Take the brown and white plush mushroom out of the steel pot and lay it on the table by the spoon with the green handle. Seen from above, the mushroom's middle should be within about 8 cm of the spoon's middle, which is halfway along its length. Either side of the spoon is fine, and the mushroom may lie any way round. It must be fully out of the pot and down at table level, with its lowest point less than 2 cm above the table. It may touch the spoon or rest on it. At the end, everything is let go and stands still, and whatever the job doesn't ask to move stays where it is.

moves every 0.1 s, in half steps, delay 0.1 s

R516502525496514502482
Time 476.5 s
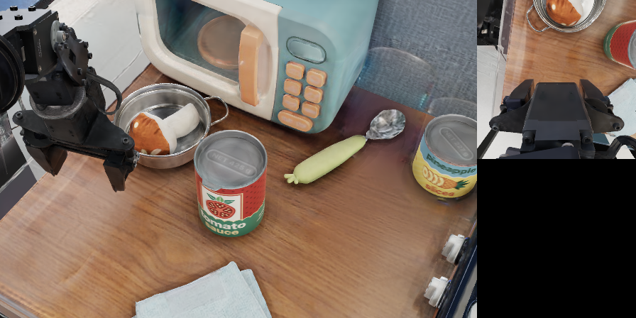C552 R469609331506599510405503530056

R530504550496526504482
R528508548496522502490
R534514548494526502500
R537510557494530504500
R534508554496526504500
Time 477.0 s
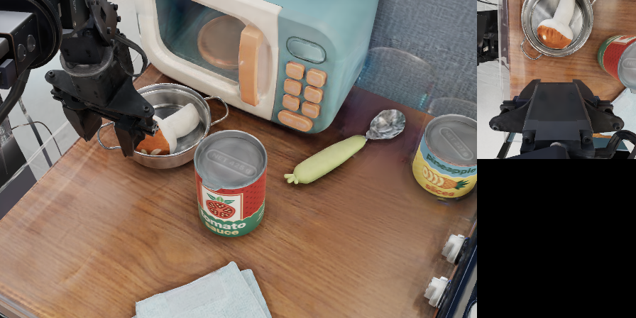C552 R475608343506600505412502548039

R534518550496526502500
R534520550496528502500
R530520546496524504500
R518516531496514504500
R516522521496514502500
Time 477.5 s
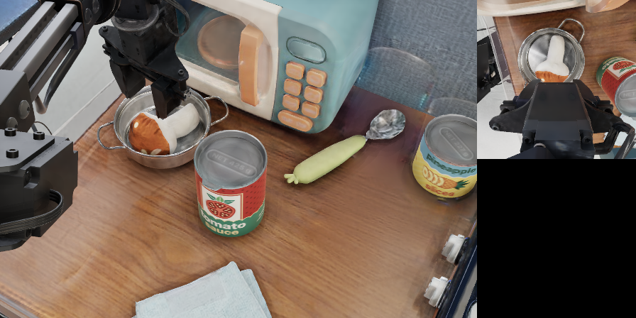C552 R482610353505600501423503564039

R511526517498514502500
R509526517498512502500
R511522513498510502500
R509518511498508502500
R509514509498510502500
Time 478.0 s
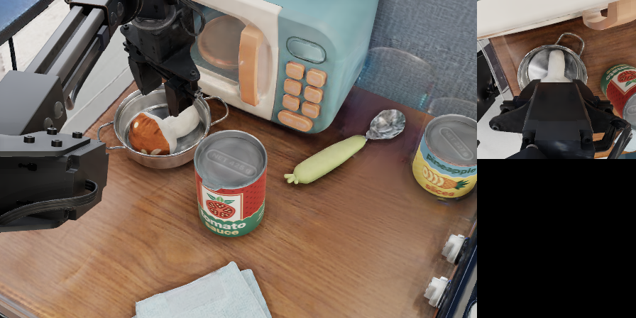C552 R484614357505600499429504571039

R507516510500508502500
R507516510500508502500
R507512510500508502500
R504510506
R500506502
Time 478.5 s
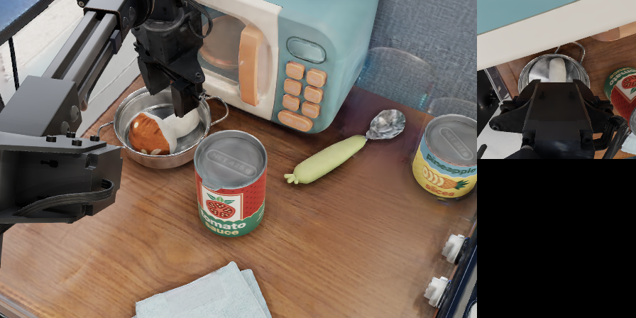C552 R485617359504600498433505574039

R502504502
hold
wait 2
R500504500
hold
hold
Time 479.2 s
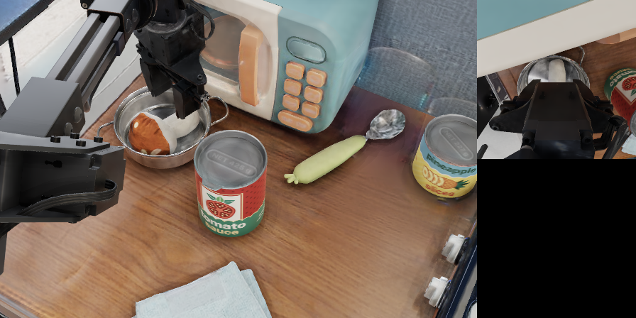C552 R485617359504600498433504574039

hold
R502516498500504500500
R504534496500506500500
R504534496
R503532492
R502528494
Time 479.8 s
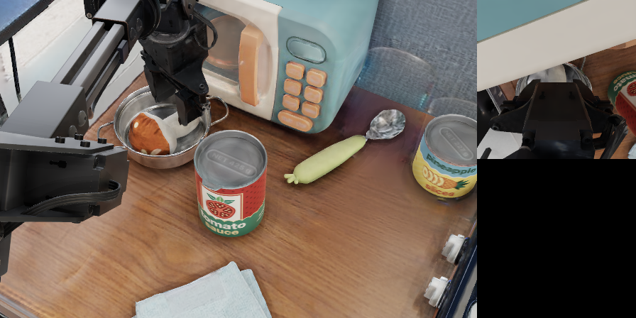C552 R486621359504600499435503576039

R500522496
R502520498
R500514498
R500516498
R500516498
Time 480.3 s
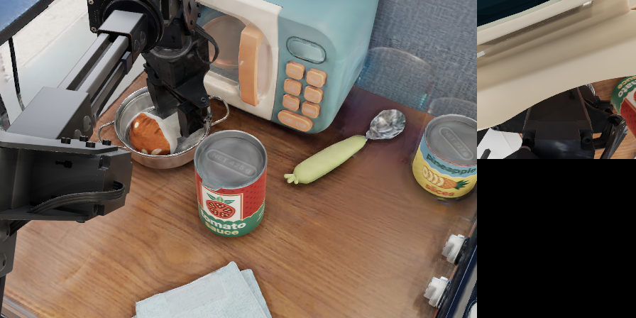C552 R486624359504600499435503576039

R500520496
R500516496
R500510496
R502506498
R500504498
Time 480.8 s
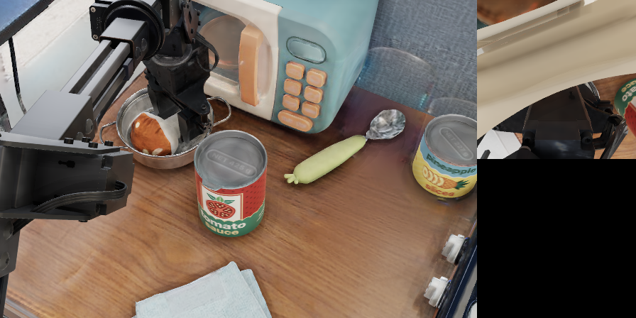C552 R486627359504600499435503576039

R500504498
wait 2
R500502498500502500494
R500502498500502500494
R502500498500500500488
R500498500500500500488
R500500500500500500488
R500500500500500500488
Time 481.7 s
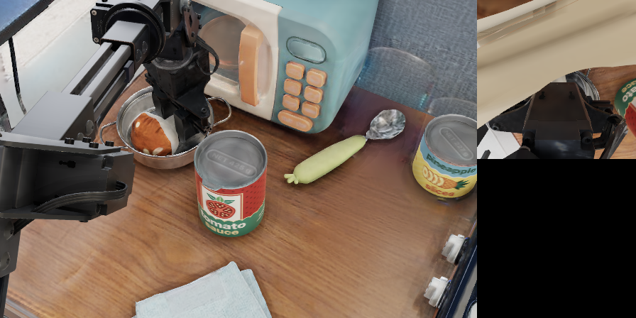C552 R486628358504600499436503577023

R500498502500500500488
R500500500500500500494
R502500500500500500494
R500474502502500500494
R500444504506500498504
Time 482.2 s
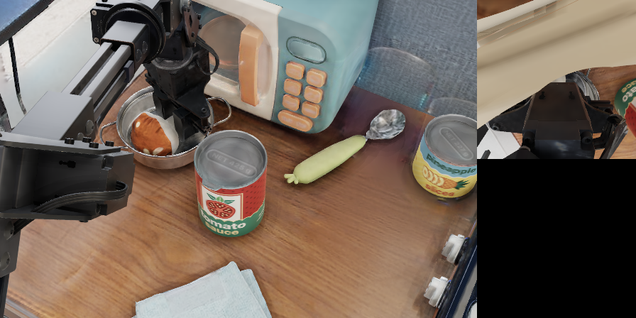C552 R486628358504600499436503577022

R502426502
R500414498
R501406486500502500500
R502400476500506500500
R523404462502506498500
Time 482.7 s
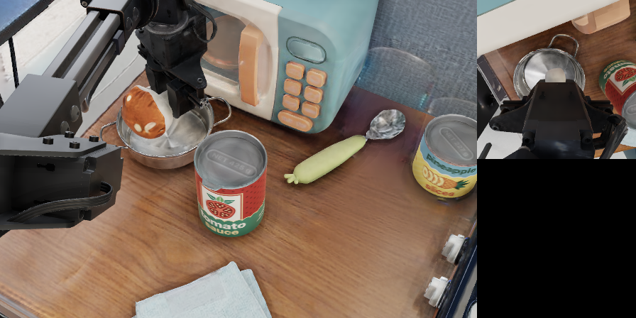C552 R485611355503600496437505578022

R546414452504506498500
R564444451504508498500
R573476454502508498500
R565490463502506500500
R565494463502506500500
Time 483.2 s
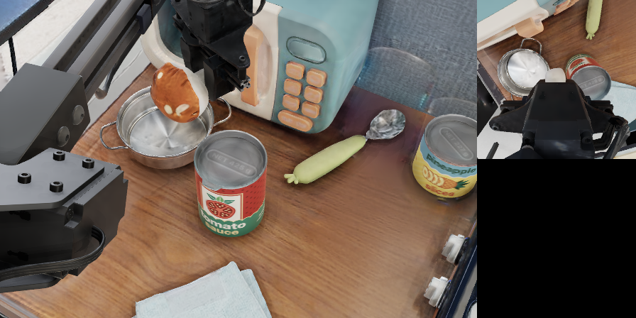C552 R498600345503600498442503582022

R567494461502506498500
R563494463500506498500
R567498465500506498500
R572506466500506498500
R568510469
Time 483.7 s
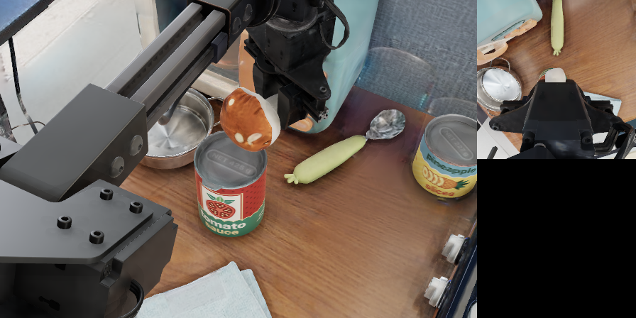C552 R513599337503600498446503584022

R567524481500506500500
R568538493500506500500
R560544499498506498500
R551548510
R546554519500504498500
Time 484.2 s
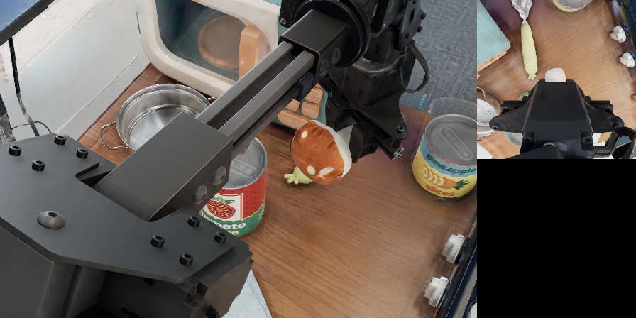C552 R527607335503600498450504586022

R540558523
R529560518500502500500
R521556510
R515550507
R513538507
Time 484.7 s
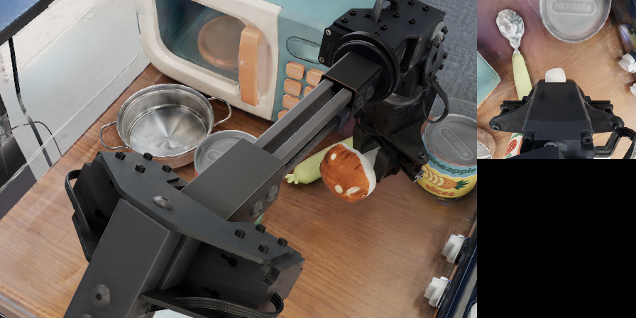C552 R534620339503600497452504588022

R508530501
R504524500
R502518498500500500500
R502514500
R500518498
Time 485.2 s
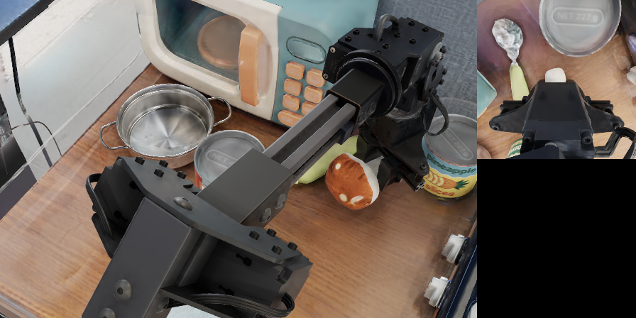C552 R535624340504600499452503588022

R500520498
R498520498
R496516498496498502500
R500506498
hold
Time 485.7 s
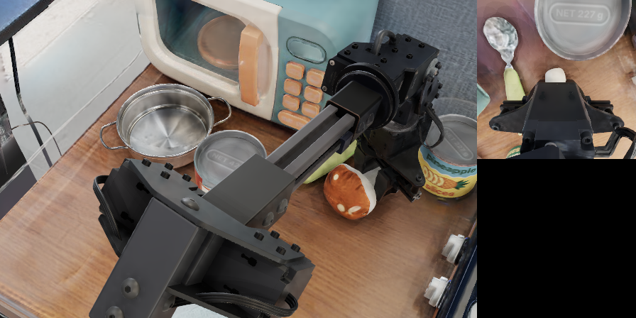C552 R535628339504600498452504588022

hold
hold
hold
hold
hold
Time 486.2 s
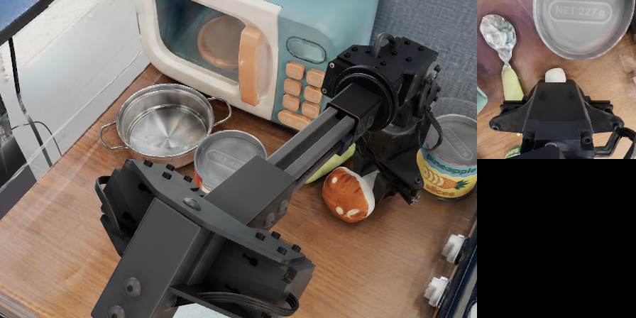C552 R535628339503600497452504587022

hold
R500500500500500500518
R498502500500500500518
R500500500500500498512
hold
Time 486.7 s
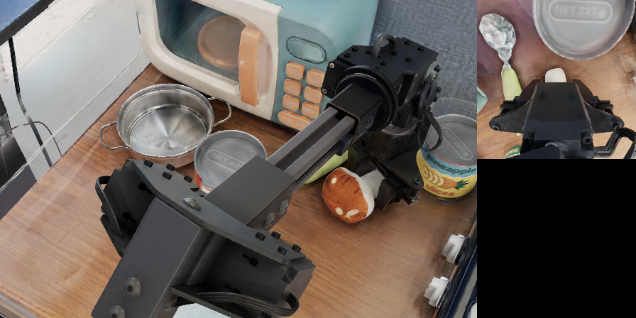C552 R535628339503600497452504587039

hold
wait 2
R500468504502500500500
R502438506504500498500
R502424504
R502414506
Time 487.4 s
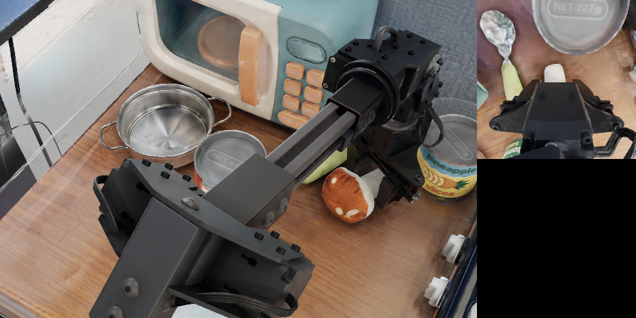C552 R534623339502600496452505587039

R502416504
R500424502
R500452502
R500480504
R500494502
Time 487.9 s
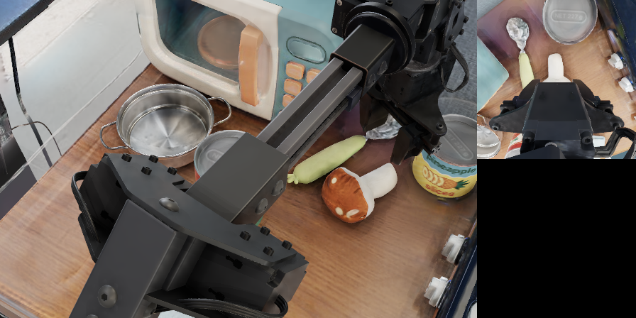C552 R535609339503600498452504588039

hold
R500496502
hold
hold
hold
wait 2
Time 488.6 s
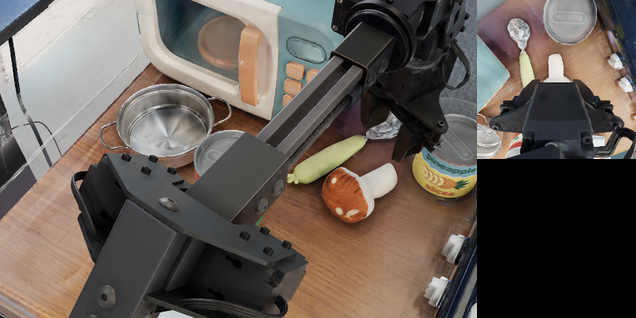C552 R535609339503600498452503588039

hold
hold
hold
hold
hold
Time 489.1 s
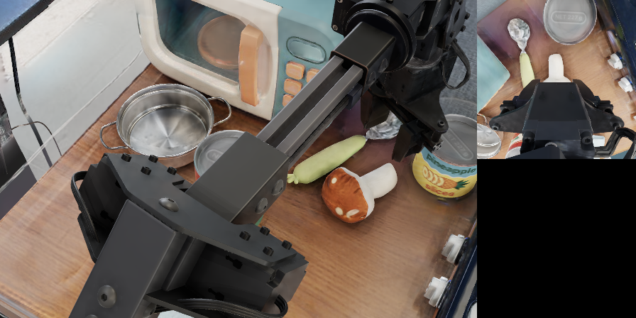C552 R535609339503600498452503588039

hold
hold
hold
hold
hold
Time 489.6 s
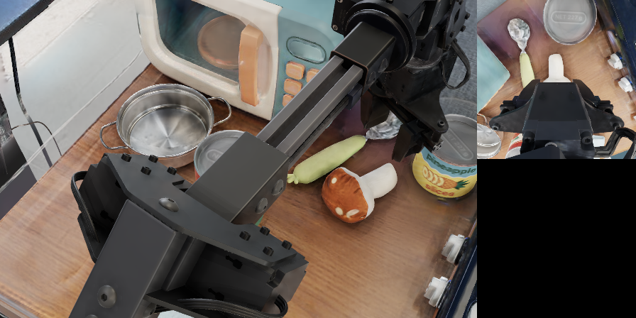C552 R535609339503600498452503588039

done
